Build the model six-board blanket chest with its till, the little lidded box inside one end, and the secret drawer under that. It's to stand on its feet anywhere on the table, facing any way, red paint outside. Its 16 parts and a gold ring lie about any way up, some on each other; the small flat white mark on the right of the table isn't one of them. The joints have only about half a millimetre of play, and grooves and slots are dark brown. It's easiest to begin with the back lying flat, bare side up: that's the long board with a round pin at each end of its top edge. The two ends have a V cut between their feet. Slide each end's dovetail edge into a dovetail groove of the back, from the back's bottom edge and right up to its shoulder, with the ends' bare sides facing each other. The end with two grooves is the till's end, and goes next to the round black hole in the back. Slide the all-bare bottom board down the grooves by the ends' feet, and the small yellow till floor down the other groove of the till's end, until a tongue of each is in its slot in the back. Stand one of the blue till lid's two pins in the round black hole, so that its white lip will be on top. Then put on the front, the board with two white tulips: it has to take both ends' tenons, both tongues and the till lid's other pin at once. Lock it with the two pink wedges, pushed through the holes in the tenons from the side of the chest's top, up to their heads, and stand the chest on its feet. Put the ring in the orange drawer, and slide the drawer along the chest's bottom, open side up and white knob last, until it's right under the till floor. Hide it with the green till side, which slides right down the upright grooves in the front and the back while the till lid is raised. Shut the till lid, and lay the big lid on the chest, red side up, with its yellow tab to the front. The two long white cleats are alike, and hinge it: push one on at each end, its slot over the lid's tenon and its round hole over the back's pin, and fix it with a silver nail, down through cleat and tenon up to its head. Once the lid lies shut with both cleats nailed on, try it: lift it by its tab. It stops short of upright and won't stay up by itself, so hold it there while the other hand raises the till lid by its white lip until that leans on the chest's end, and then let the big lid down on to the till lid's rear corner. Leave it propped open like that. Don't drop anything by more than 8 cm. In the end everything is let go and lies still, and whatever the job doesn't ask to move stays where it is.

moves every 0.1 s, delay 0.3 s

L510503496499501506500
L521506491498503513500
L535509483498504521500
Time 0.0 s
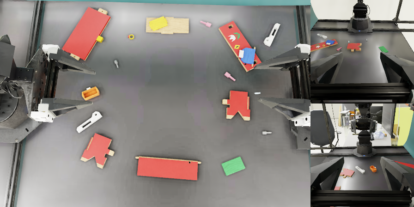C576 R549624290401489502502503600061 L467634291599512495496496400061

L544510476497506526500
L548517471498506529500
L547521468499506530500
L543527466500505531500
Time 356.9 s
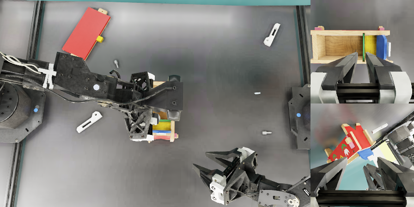C576 R528674255426558534435450443049 L502668284542591500499500400012

L497517473500502528500
L497520480500502518500
L500517487499502508500
L502507492
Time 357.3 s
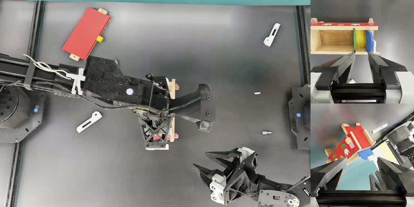C576 R528674255426558534435450443049 L503664278512599500498501400021

L502499495
L501495496
L502495495
L502495496
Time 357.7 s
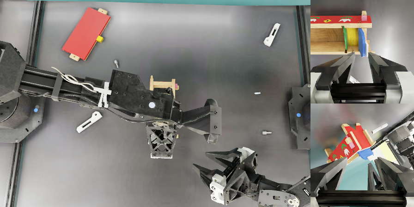C576 R528674255426558534435450443049 L503671275499600500497500400021

L501495496
L501495496
L501495496
L501496498
L501496498
L500498499
L500498500
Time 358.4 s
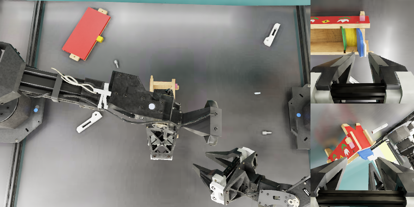C576 R528674255426558534435450443049 L503670274499600500497500400021

hold
hold
hold
hold
L500498500
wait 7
L500509501
L501517501
L499519506
L498517510
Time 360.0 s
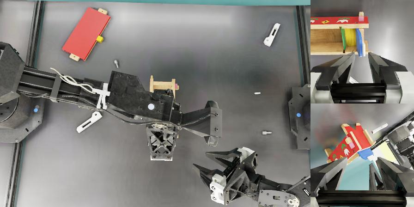C576 R528674255426558534435450443049 L503670274500600500496500400021

L498513516
L499509520501498503500
L499509521493498503500
L499511520485499503500
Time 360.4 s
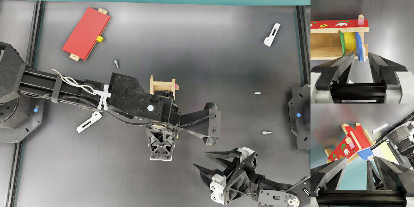C576 R528674255426558534435450443049 L503673274502600499495499400021

L499514519477498503500
L499516519473497503500
L499518513473497503500
L498521510474498504500
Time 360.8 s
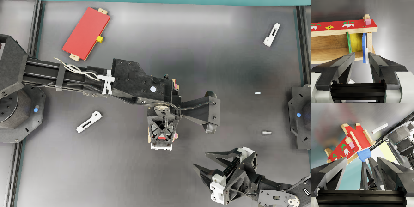C576 R528674255426558534435450443049 L504675279500599488493488401021

L498521508482498504500
L497518508489498504500
L497511508494499504500
L496505509497499504500
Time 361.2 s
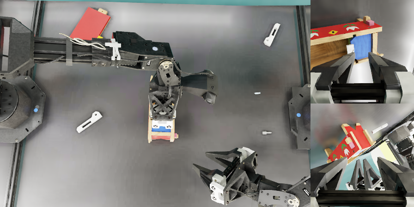C576 R528674255426558534435450443049 L504677283501591459494459409021

L497505508498499503500
L500505506
L501505504
L500506504
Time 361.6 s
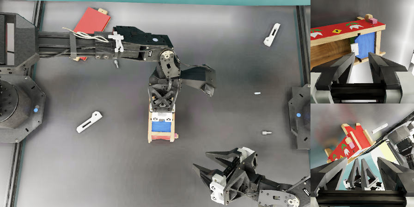C576 R528674255426558534435450443049 L504678285499589454495454411021

L500506504
L500506504
L500506503
L500504502
L500503500
hold
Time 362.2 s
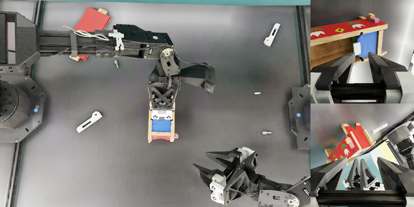C576 R528674255426558534435450443049 L503678286499588453496453412021

hold
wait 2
L499491504501500500514
L499482508501501499514
L496477519503501498508
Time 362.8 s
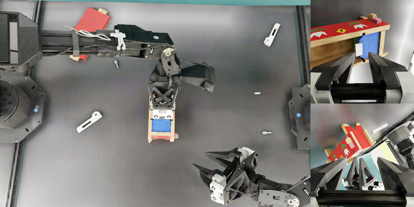C576 R528674255426558534435450443049 L503679286498588453497453412021

L494475528505501496500
L491473535507502494500
L489472539508502493500
L483481548509503493500
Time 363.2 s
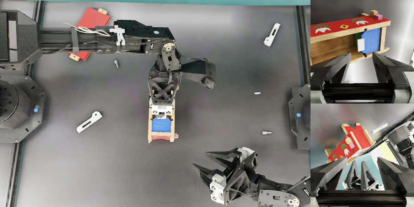C576 R528674255426558534435450443049 L503676290497589454495454411035

L478490557511503493500
L468504565513504494500
L463513569515505494500
L457521565515506496500
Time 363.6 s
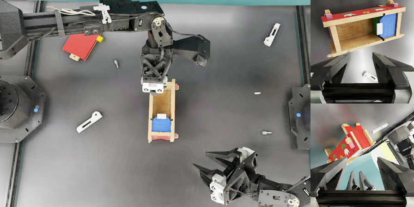C576 R528674255426558534435450443049 L499670304502592462488462408035

L454527561515507497500
L448530555514509499500
L444531551514510500500
L442529544513511501500
